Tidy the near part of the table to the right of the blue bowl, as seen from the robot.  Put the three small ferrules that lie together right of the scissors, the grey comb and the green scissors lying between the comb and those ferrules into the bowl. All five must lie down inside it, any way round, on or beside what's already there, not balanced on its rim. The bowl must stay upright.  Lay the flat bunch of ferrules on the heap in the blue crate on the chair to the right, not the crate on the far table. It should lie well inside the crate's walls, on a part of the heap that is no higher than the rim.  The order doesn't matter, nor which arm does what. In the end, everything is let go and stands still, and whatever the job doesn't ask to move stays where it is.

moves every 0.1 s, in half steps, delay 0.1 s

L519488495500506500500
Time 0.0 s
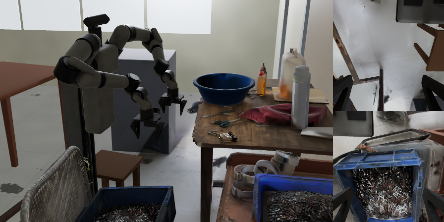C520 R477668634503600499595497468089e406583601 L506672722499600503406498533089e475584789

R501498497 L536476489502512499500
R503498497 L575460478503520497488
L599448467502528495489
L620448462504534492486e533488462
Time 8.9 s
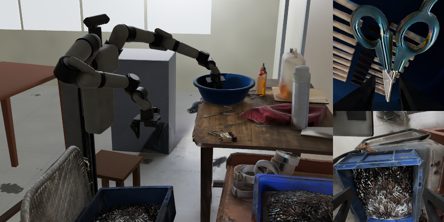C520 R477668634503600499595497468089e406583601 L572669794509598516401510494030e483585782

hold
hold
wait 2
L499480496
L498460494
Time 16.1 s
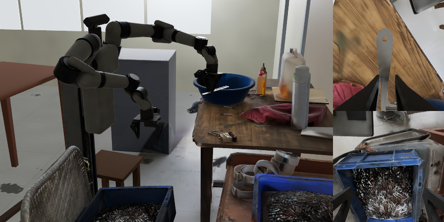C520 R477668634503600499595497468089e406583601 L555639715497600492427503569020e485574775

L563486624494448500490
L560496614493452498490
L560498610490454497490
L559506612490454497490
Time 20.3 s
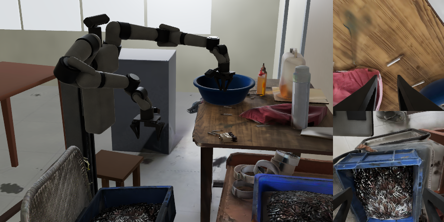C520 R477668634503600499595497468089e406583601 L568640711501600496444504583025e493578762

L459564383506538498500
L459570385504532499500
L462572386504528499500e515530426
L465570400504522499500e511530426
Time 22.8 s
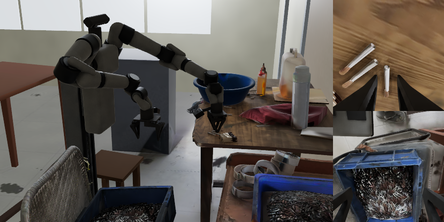C520 R477668634503600499595497468089e406583601 L557675671504600502477499597025e498597733

L499500498500502500475
L499500498500502500475
L499500498499500498490
hold
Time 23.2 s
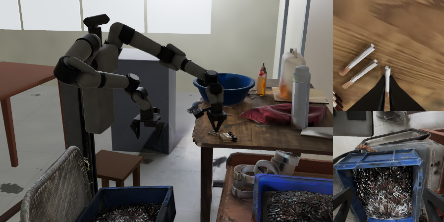C520 R477668634503600499595497468089e406583601 L557675671503600502478499597005e498597733

hold
hold
hold
hold
hold
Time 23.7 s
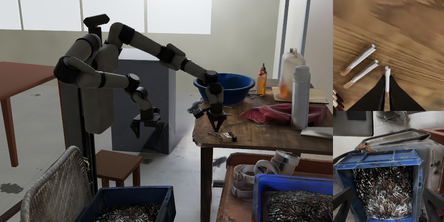C520 R477668634503600499595497468089e406583601 L557675671504600501478500597005e498597733

hold
hold
L503480507
L504462518
L515438539500494500497
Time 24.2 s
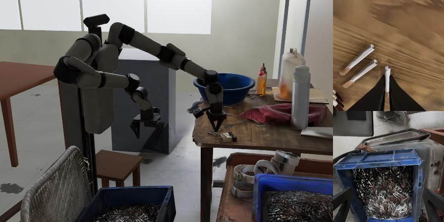C520 R477668634503600499595497468089e406583601 L556674671504600500478500598005e498596735

L520422559500490500497
L527412579500488500497
L529410589502486499497
L531412600502482499497
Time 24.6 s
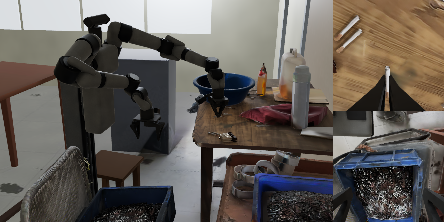C520 R477668634503600499595497468089e406583601 L560659682504600499472502596005e498587745

L528414603501480502497
L530428615499470503497
L532438620498464501497
L536452625498456501497
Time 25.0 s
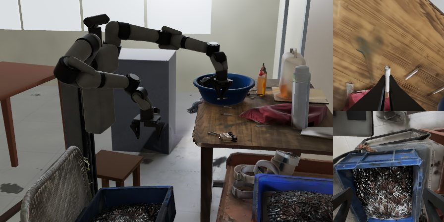C520 R477668634503600499595497468089e406583601 L566644703503600499456502590005e494579757

L534462626496452501497
L533476629496446500497
L535482634496442500497
L536492636496440500497
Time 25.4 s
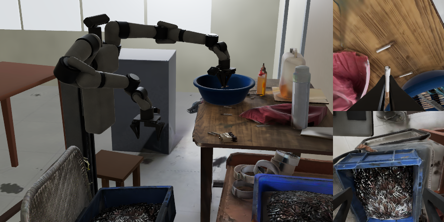C520 R477668634503600499595497468089e406583601 L572637724504600498431504573005e490574766

L536498632493438498497
L534510626493440498497
L534518626493442498497
L533536622495444498497
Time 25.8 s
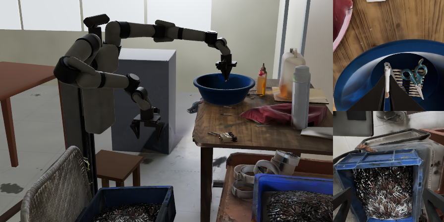C520 R477668634503600499595497468089e406583601 L580637755507600497406508532005e487574771

L531552617495448498497
L523582592496462500497
L516610567498476501497
L508618538499486503497
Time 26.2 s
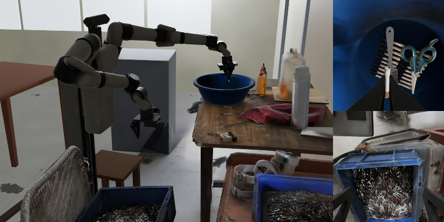C520 R477668634503600499595497468089e406583601 L587647779512599496401512498005e491581770

L503614520500492504497
L500586506
L494568500
L494538496500502504521
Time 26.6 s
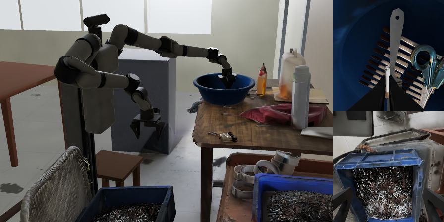C520 R477668634503600499595497468089e406583601 L588665785512599497401512491005e495593767

L496516489497502503521
L498502490499502503515
L499502492
L499502492
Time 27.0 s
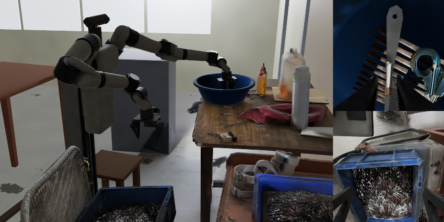C520 R477668634503600499595497468089e406583601 L588668785512599497401511491024e495597767

L497504493
L498504494
L497504497
hold
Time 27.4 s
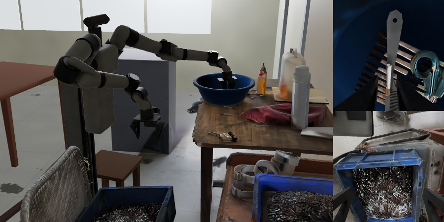C520 R477668634503600499595497468089e406583601 L588667784511599497401511491024e495597767

hold
hold
hold
L499476496499502498500
L498456494
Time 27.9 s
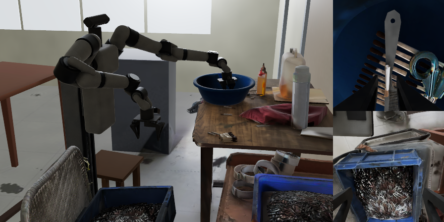C520 R477668634503600499595497468089e406583601 L588668784511599497401510492024e495597767

L503410484500508496500
L500378477502512495500
L496370448502528495500
L490376427502542495500e463432537
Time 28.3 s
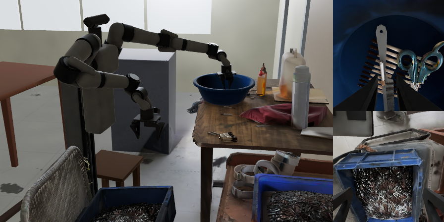C520 R477668634503600499595497468089e406583601 L585654778508600498400508503024e493584766

L477412404506558498500e466454540
L466448397509568501500
L461478401511570500505
L466482402510570498505
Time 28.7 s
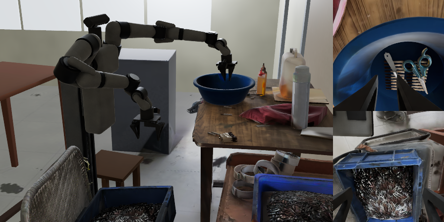C520 R477668634503600499595497468089e406583601 L580638757509600498411509545025e488574770

L469484400511572496505
L471490400511572494500
L470496385508574493500
L469502383505574492500
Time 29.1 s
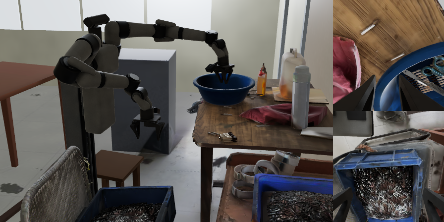C520 R477668634503600499595497468089e406583601 L573637737510600501446504584030e488573769

L467510378505572492505
L467514371505572490505
L463526366503570490505
L460538365502566493500
